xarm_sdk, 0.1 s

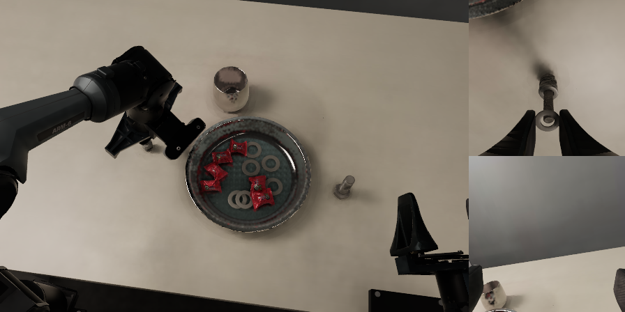R 180 -257 249, 98 20 4, 21 -93 -31, 100. L 317 186 81, 13 22 -97, -86 51 0, 18. Camera -13 -19 741, 42 6 -91, 13 -99 0
right.set_servo_cartesian([180.3, -257.1, 248.5, -82.3, -71.9, -85.7])
right.set_gripper_position(850)
left.set_servo_cartesian([317.3, 185.7, 81.1, -179.8, 14.7, -120.8])
left.set_gripper_position(153)

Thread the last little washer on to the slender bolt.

right.set_servo_cartesian([180.3, -257.2, 248.7, -82.3, -71.9, -85.7])
left.set_servo_cartesian([319.5, 189.5, 76.7, -179.9, 14.8, -121.1])
left.set_gripper_position(104)
